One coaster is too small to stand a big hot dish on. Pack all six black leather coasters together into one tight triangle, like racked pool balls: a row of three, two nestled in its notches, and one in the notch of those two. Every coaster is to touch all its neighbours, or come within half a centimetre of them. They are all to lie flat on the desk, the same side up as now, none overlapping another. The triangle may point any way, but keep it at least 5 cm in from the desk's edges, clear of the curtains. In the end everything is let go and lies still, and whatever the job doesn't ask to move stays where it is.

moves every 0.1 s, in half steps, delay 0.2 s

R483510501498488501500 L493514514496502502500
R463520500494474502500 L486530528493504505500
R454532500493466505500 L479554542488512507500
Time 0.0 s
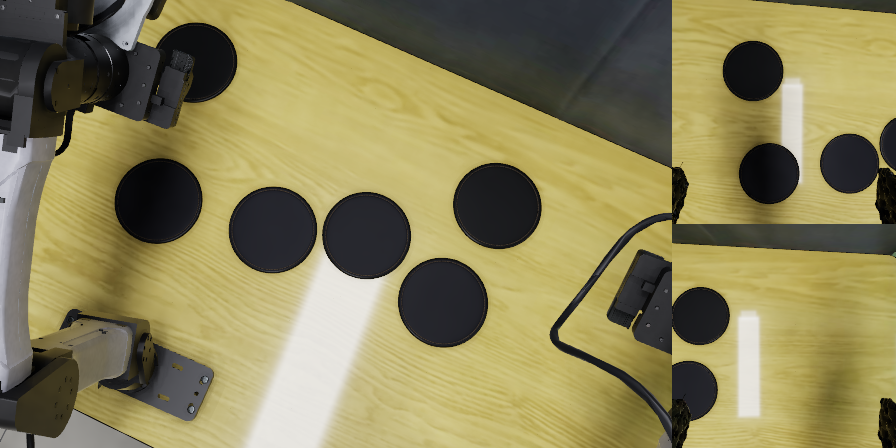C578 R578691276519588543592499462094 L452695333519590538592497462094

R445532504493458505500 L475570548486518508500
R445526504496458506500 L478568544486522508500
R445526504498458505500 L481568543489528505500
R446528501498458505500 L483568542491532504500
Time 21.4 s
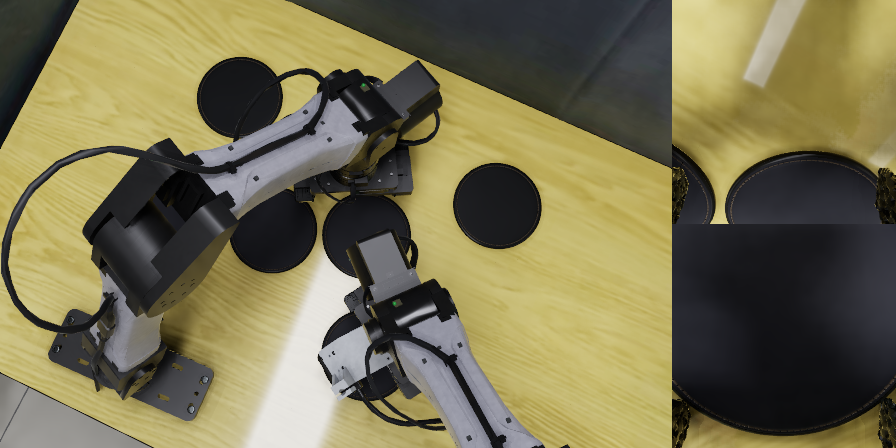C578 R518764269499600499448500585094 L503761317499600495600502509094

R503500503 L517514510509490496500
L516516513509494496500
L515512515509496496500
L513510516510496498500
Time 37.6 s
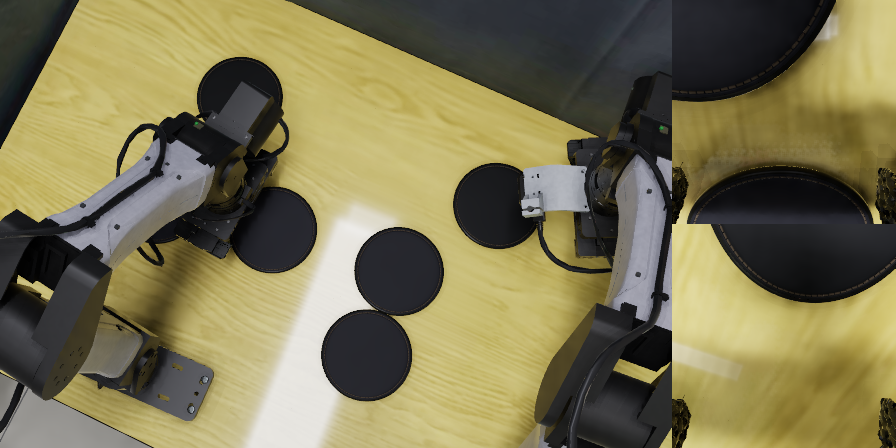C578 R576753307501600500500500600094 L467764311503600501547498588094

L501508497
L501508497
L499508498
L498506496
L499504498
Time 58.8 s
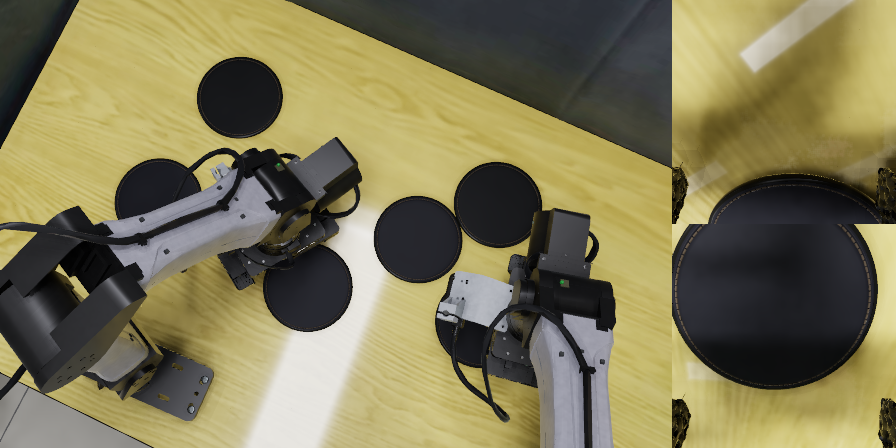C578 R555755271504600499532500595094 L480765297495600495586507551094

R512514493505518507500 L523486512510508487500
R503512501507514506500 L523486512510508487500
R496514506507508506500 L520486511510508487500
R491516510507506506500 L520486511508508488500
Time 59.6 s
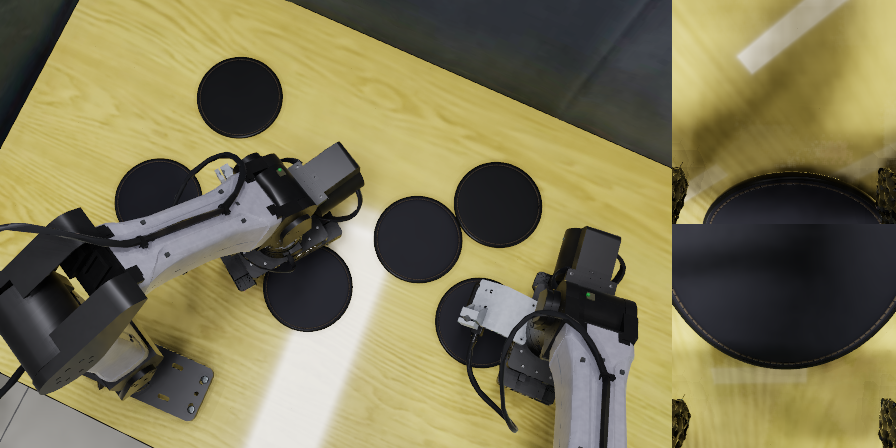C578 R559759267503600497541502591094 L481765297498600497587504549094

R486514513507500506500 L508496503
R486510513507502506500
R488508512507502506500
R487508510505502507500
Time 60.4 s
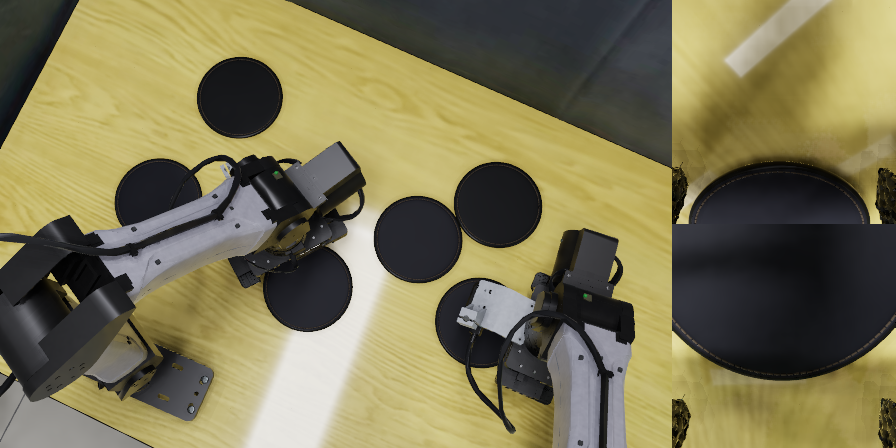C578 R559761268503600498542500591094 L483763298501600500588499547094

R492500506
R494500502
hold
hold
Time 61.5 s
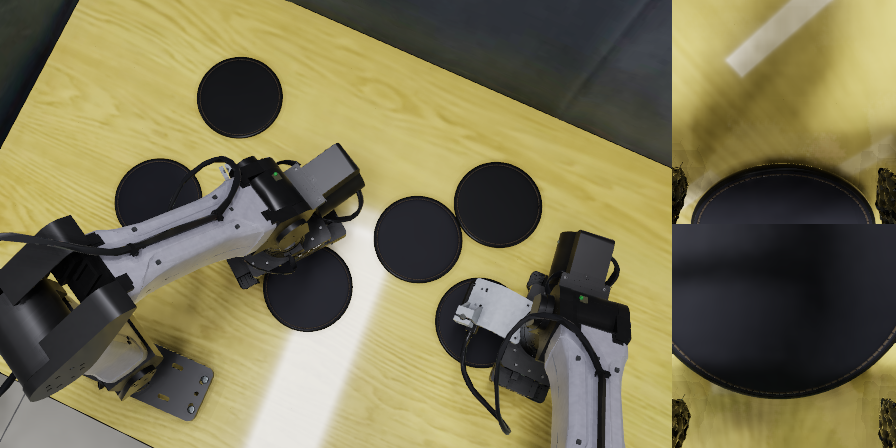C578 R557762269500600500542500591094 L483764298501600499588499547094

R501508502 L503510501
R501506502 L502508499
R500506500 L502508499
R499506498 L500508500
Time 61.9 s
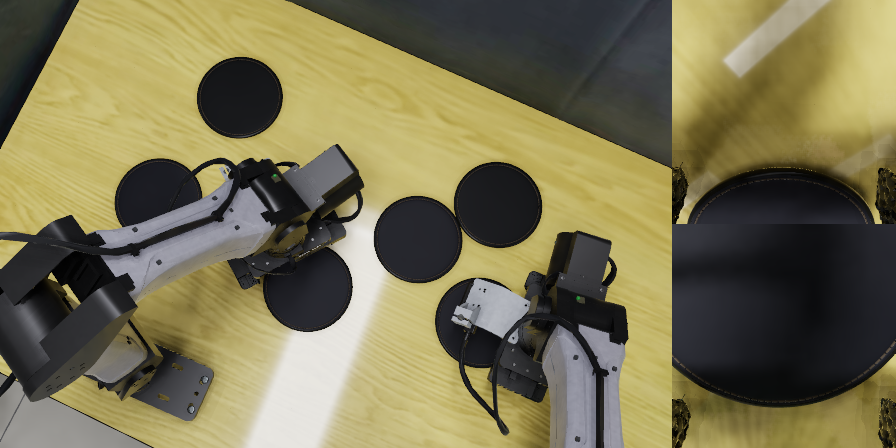C578 R557763269500600501542499591094 L483765298502600500588498547094

R499506498 L500508500
R499504498 L499508498
L499506498
L499506498
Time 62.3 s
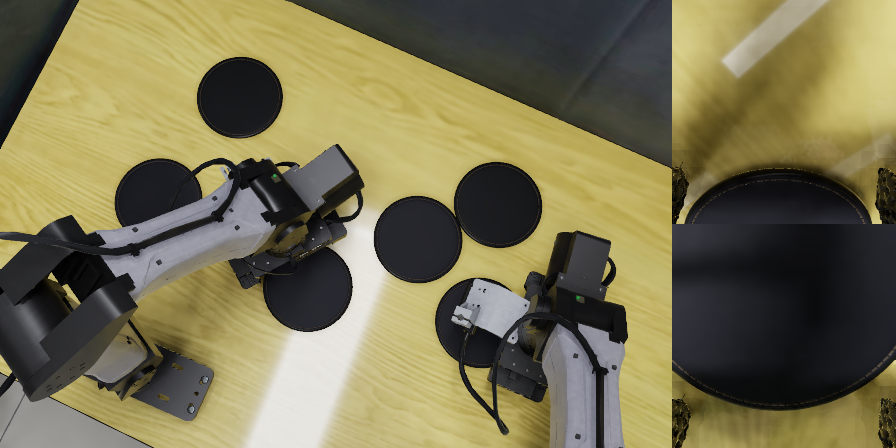C578 R557764269500600500542500591094 L483765298502600500588498547094

hold
hold
hold
hold
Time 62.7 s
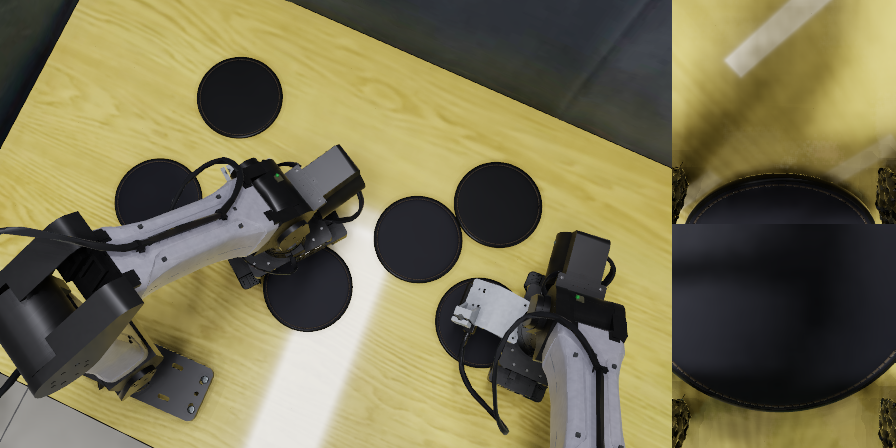C578 R557764269500600500542500591094 L483766298501600499588499547094

L505498491500494500500
L512498482500490500500
L516498476500484500500
L516498476500480500500
L511498485500482500500
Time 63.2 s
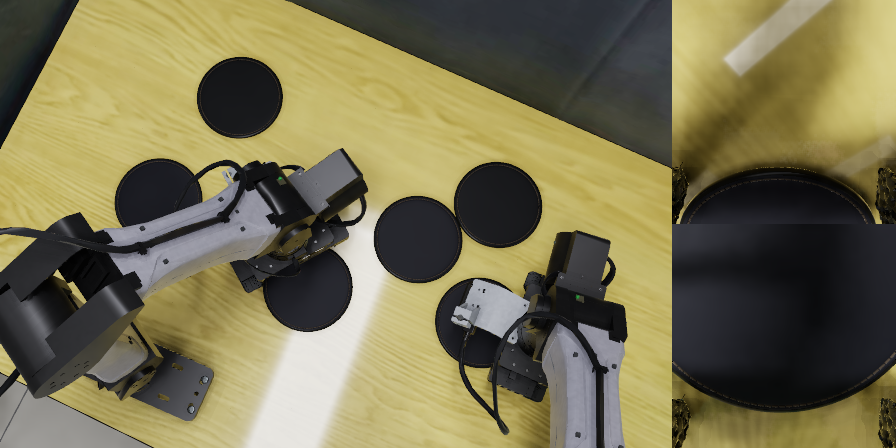C578 R557764269500600500541500591094 L485766296501600499587499550094

L507498486500476500500
L509498485500472500500
L509498485500474500500
L508498483500474500500
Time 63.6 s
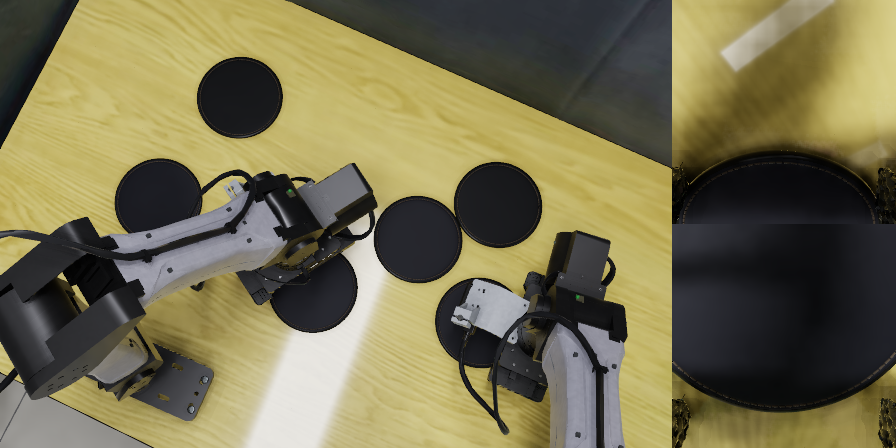C578 R557764269500600500541500591094 L486766294501600500582499557094

L508498483500474500500
L507498486500480500500
L505498491500486500500
L502498495500492500500
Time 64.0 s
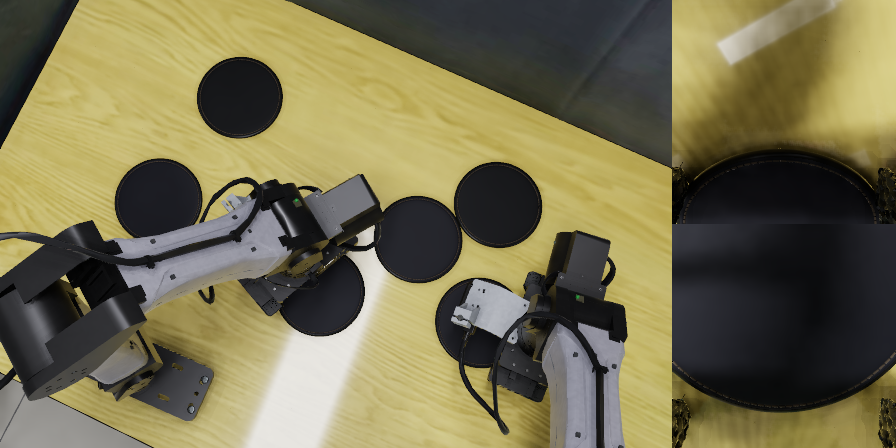C578 R557764269500600500541500591094 L487766292501600500575499566094

L500498496
L501498497
L500498496
hold
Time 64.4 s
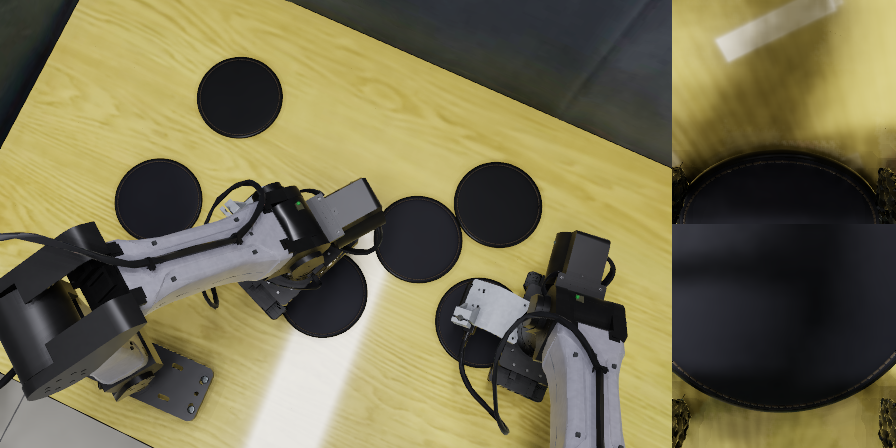C578 R557764269500600500541500591094 L488766291501600500573499568094

hold
hold
hold
hold
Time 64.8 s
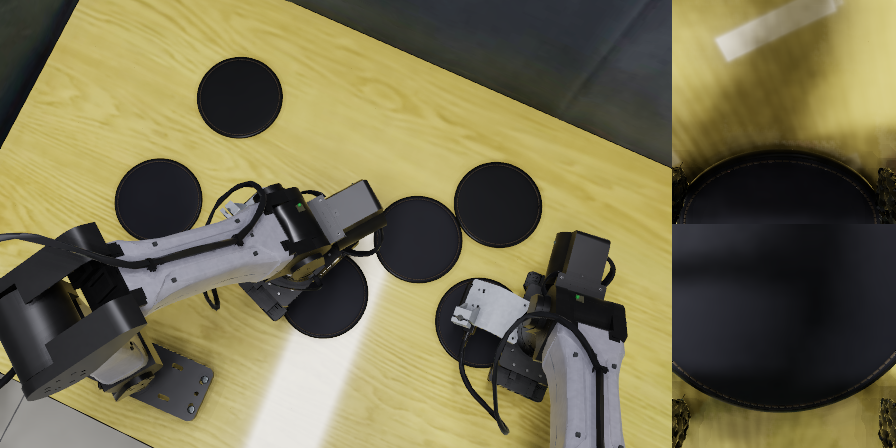C578 R557764269500600500541500591094 L488766291501600500573499569094

R496500502500492500500 L493498509
R493500503500484500500 L487498521500504500500
R485500504500472500500 L484498524500506500500
R481498506500462500500 L483496527500510500500
R479498507500454500500 L498468525503510497500
R481498506500448500500 L513440525507510491500
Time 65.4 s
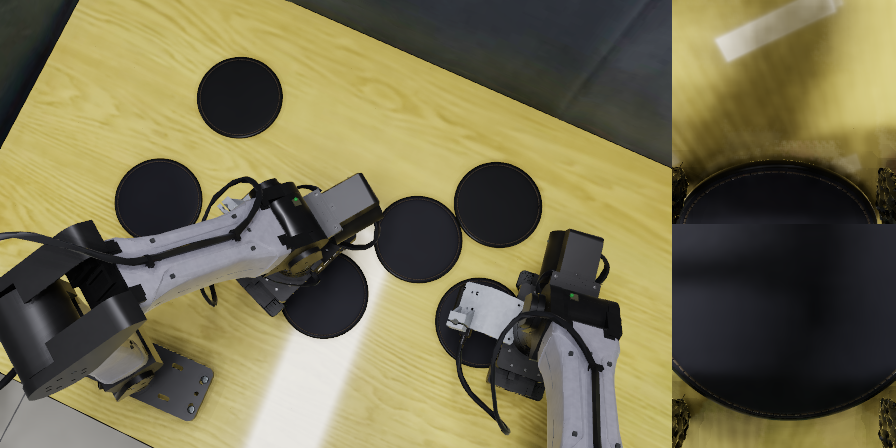C578 R555764269500600500531500595094 L486766293501600500573499569094

R486498504500462500500 L515442520507508491500
R487498501500460500500 L532440534504500494500
R486498502500456500500 L538452543499494503500
R484498503500454500500 L554464555496490506500
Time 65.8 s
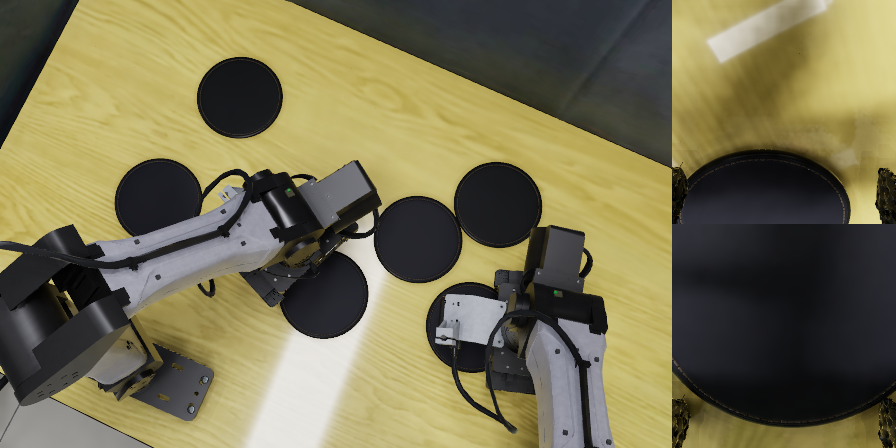C578 R553764270500600500510500599094 L489760296505600503574494567094

R486498502500456500500 L556480559496488506500
R487498501500458500500 L553490558494486507500
R491498499500470500500 L530492539496488506500
R480498500499470498500 L535500537496488506500
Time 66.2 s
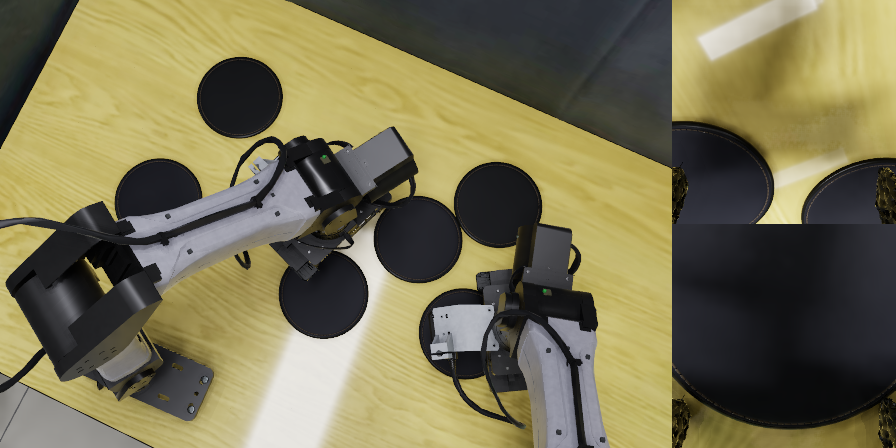C578 R550764271500600500488500599094 L500756304505600503572495569094

R468498503499466498500 L542510537494488507500
R468498501499468498500 L547514539494490507500
R457498501500466500500 L544520527496492506500
R445498499500464500500 L535522511496496506500
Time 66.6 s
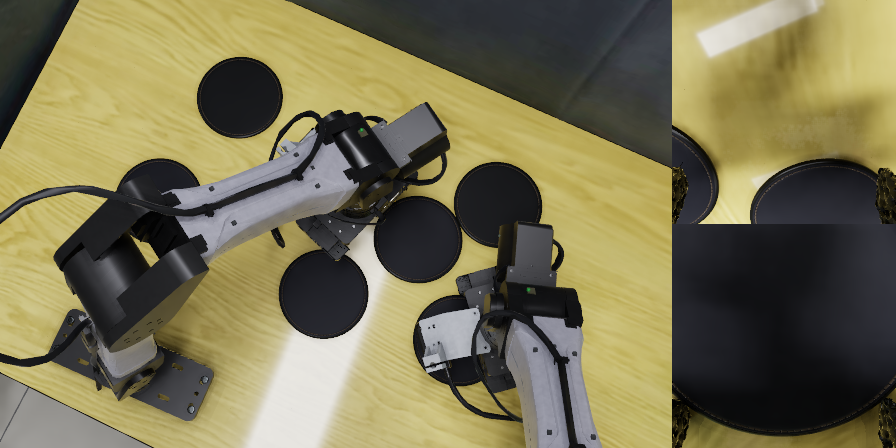C578 R546764271501600500471500596094 L509758310504600502569496572094

R435498495500462500500 L528520505496496506500
R439498494500466500500 L522518499
R453498492500474500500 L515512500497500503500
R464498492500480500500 L512508502
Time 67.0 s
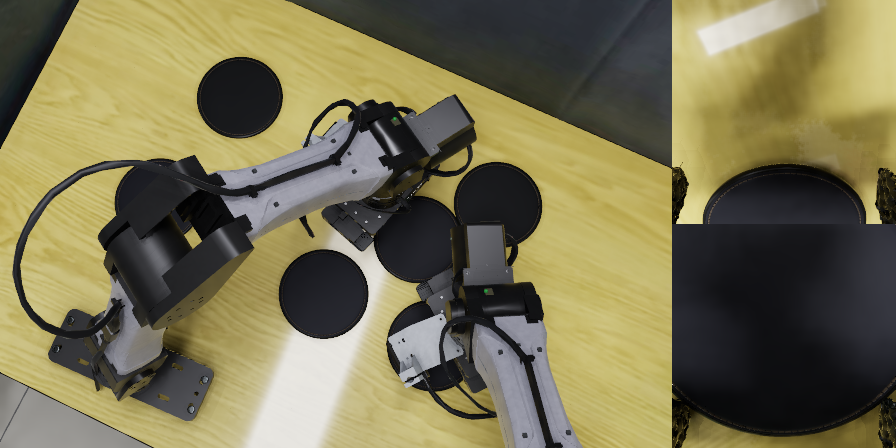C578 R536764271501600501452500588095 L513762311502600501568499574094

R471498493500484500500 L511506504
R475498493500486500500 L511504504
R482498493500488500500 L511504504
R485498496500490500500 L511504506
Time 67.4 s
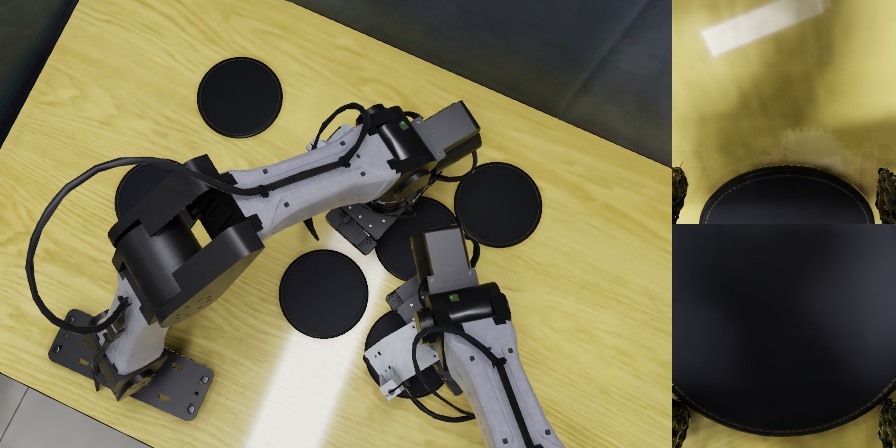C578 R530764270501600501442500582095 L513763311501600500568500573094

R487498495500492500500 L511504506
R485498496500494500500 L509504507
R484498494500494500500 L510502509
R489498496 L510502509
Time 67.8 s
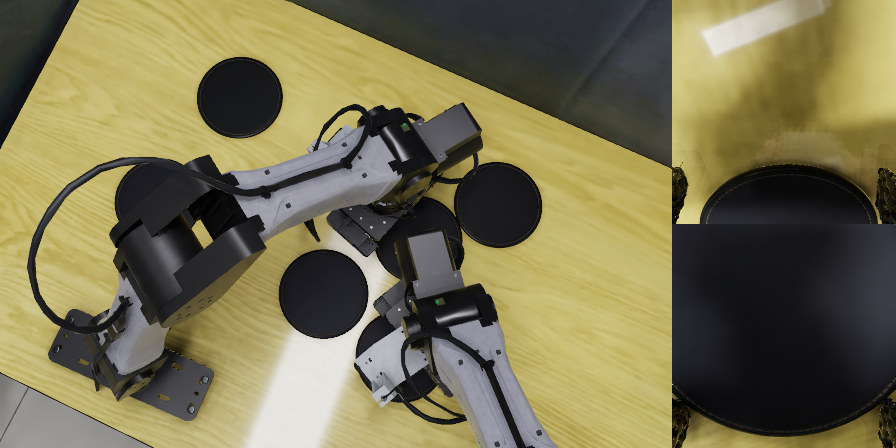C578 R527764269501600501438500578095 L513763310500600500568500573094

R497498497 L510502509
L508502508
L504498505
hold
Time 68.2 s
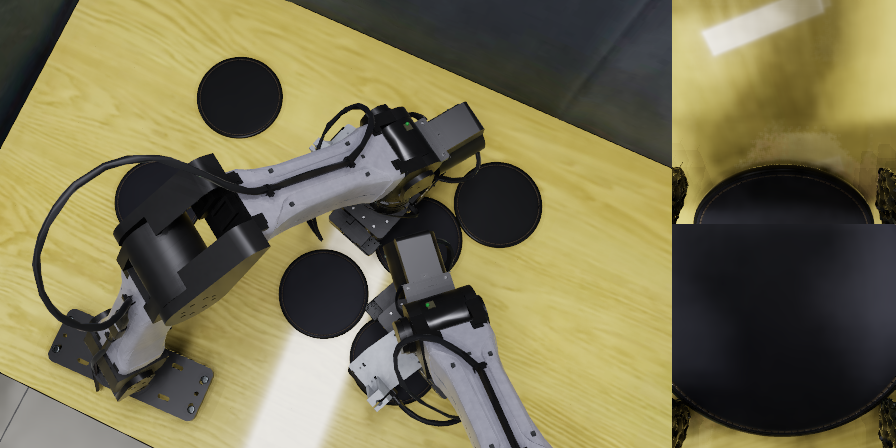C578 R526764269501600501436500577095 L514764311500600500568500573094

hold
hold
hold
hold
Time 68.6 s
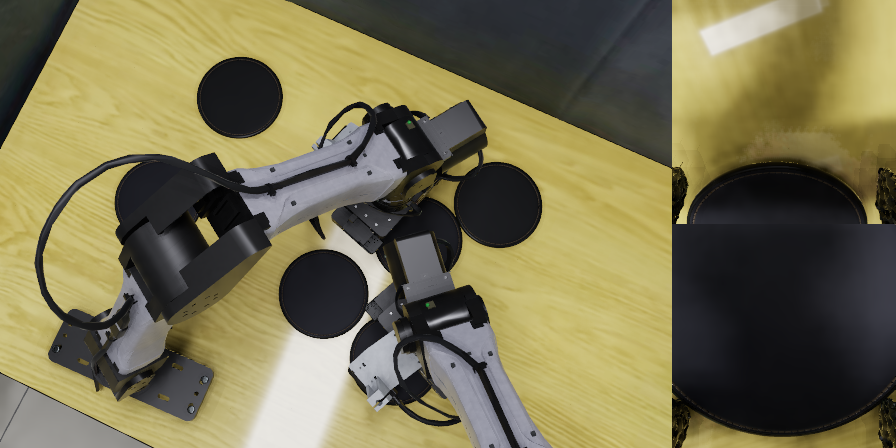C578 R526764269501600501436500577095 L515763311501600500568499573094

R494500496 L499506498500502500500
R489500494 L499510498
R489500494 L499510498
R487498495500504500500 L498514496
R486498493 L500514496
R487498495 L500514496
R492498497 L500516496
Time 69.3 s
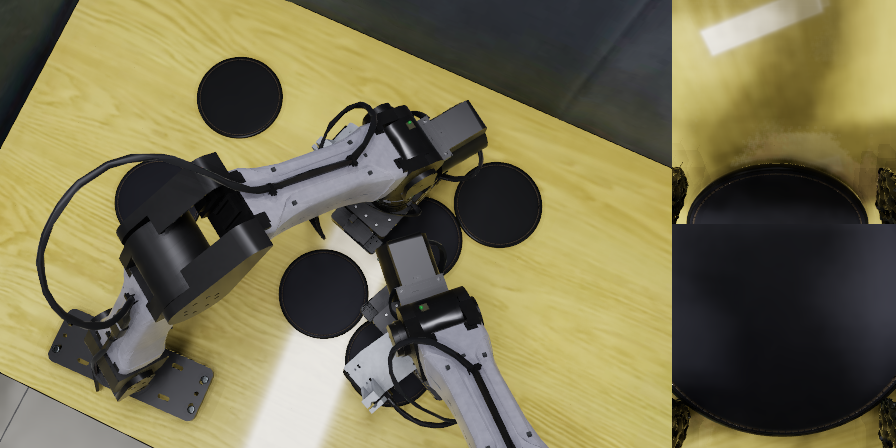C578 R524764268501600501436500577094 L515764311501600500568499573094

R497498497 L501516497
L500514496
L500514496
L500512496
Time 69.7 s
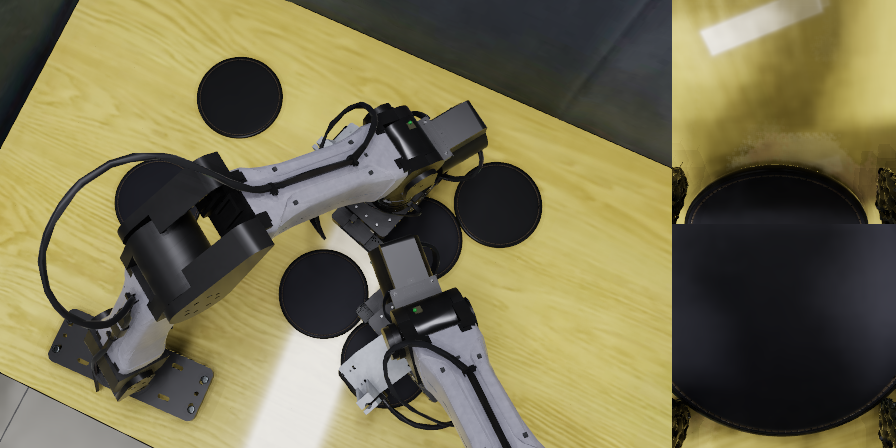C578 R523764268501600501437500578094 L515764311501600500568500573094

L500512496
L498512494
L496510495
L497506497
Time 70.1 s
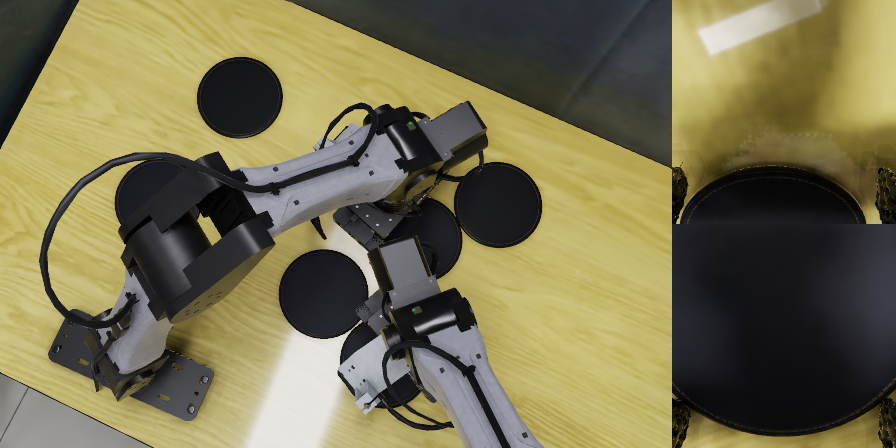C578 R523764268501600501437500578094 L515765311501600500568499573094

hold
hold
hold
hold
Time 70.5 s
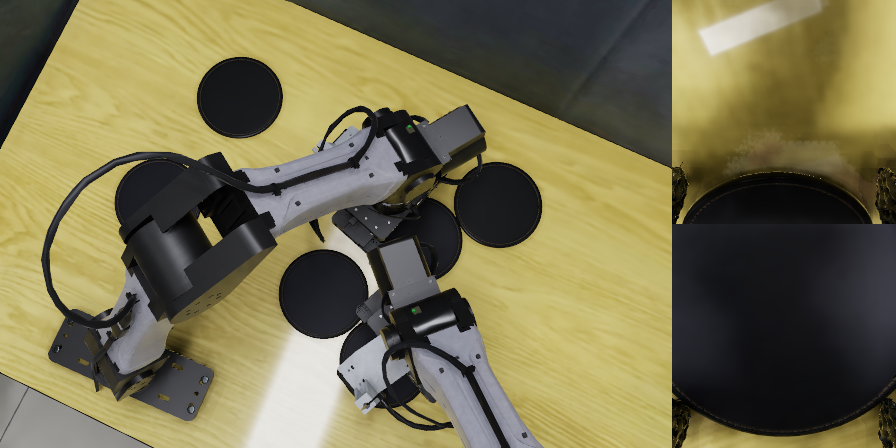C578 R523764268501600501437500578094 L515766311501600500568499573094

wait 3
R512500503497508499500
R525502507497518499500
R530500509500522500500
R530498509500522500500
R516472517504514500500
R505448526510510502500
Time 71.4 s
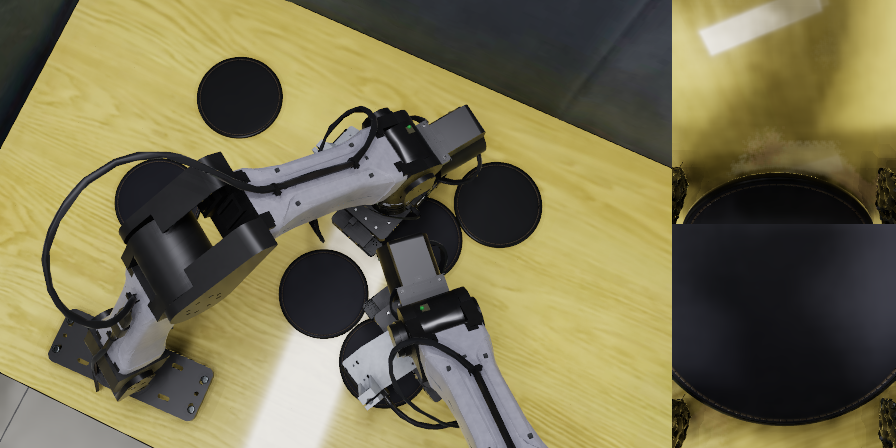C578 R525763269500600501443500582094 L515766311501600500568499573094

R513438546507514501500
R514450544507514501500
R514474529502510499500
R511496504497506497500
